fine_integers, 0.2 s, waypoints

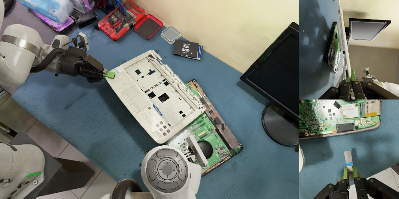R 260 -78 89, 1 0 -100, -37 -93 0, 12. L 412 235 118, 37 -92 -11, 23 -3 97, 5. Camera 237 -58 803, 26 19 -95, 59 -81 0
25975,-7774,8913,-30832,5962,-84,1182,41187,23508,11755,16140,4903,1313,501

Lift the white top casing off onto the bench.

25962,-7779,7945,-30848,5960,-95,31,40578,25635,12043,16048,5043,1220,19
